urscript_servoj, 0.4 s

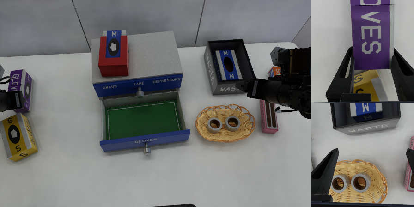R joints 1 98 -62 17 5 12, 374 -305 133, 61 9 -79, -10 -98 -19, 93. L joints 12 113 -67 12 -3 6, 410 411 54, 50 5 -86, 10 -100 0, 44. Camera 43 -8 686, 47 -2 -88, -5 -100 0
servoj([0.0251, 1.7173, -1.0796, 0.2882, 0.0958, 0.2168]) # right
rq_move(12) # right
servoj([0.2120, 1.9787, -1.1641, 0.2171, -0.0577, 0.0968]) # left
rq_move(139) # left

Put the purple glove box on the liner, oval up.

servoj([0.1747, 1.6850, -1.0755, 0.3091, 0.0552, 0.3467]) # right
rq_move(8) # right
rq_move(169) # left
